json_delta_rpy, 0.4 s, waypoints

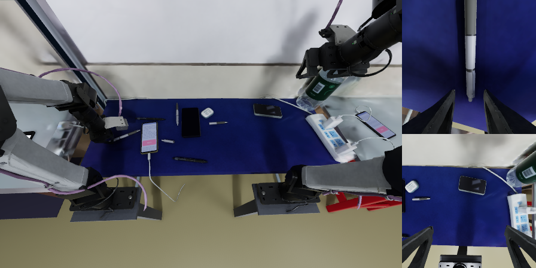R 274 -350 302, 44 2 -90, 3 -100 -1, 90. L 240 369 26, 0 1 -100, -89 -45 -1, 37. Camera -87 -1 563, 53 -3 -85, -3 -100 1

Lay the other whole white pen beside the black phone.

{"right": {"position": {"x": 0.0, "y": 0.1, "z": 0.1}}, "left": {"position": {"x": -0.5, "y": -0.3, "z": -11.4}, "rotation": {"roll": -0.2, "pitch": 1.0, "yaw": 0.0}, "grip": 0.42}}
